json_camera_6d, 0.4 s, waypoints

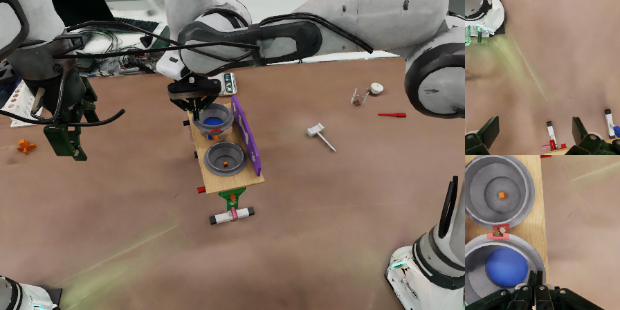R -103 -112 840, -2 65 76, -98 14 -14, 4. L -282 -26 585, 0 62 78, -3 -78 62, 88. Camera 857, 0 -62 -79
{"right": {"position": [-0.103, -0.112, 0.840], "rotation": [0.197, 0.750, -0.631, -0.980, 0.138, -0.143], "gripper": 0.004}, "left": {"position": [-0.282, -0.026, 0.585], "rotation": [-1.000, 0.018, -0.018, -0.025, -0.782, 0.623], "gripper": 0.088}}

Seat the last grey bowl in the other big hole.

{"right": {"position": [-0.093, -0.111, 0.844], "rotation": [0.231, 0.760, -0.607, -0.973, 0.171, -0.156], "gripper": 0.000}, "left": {"position": [-0.282, -0.026, 0.584], "rotation": [-1.000, 0.024, -0.020, -0.031, -0.782, 0.622], "gripper": 0.087}}
